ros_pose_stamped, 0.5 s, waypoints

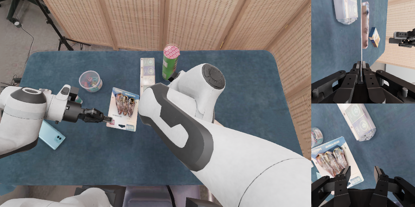R 391 49 206, 2 43 -90, -34 -84 -41, 46. L 329 229 177, 6 -86 -51, 6 -51 86, 3. Camera 152 3 862, 37 7 -93, 15 -99 -1
right_pose: {position: {x: 0.3909, y: 0.0494, z: 0.2063}, orientation: {x: -0.960, y: 0.171, z: 0.026, w: 0.220}}
right_gripper: {position: 0.0459}
left_pose: {position: {x: 0.3293, y: 0.2292, z: 0.1767}, orientation: {x: 0.869, y: 0.040, z: 0.012, w: 0.493}}
left_gripper: {position: 0.0029}

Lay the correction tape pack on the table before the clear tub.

right_pose: {position: {x: 0.4037, y: -0.0130, z: 0.1794}, orientation: {x: -0.893, y: 0.424, z: 0.065, w: 0.136}}
right_gripper: {position: 0.0460}
left_pose: {position: {x: 0.3087, y: 0.3218, z: 0.1195}, orientation: {x: 0.854, y: 0.155, z: 0.086, w: 0.489}}
left_gripper: {position: 0.0002}
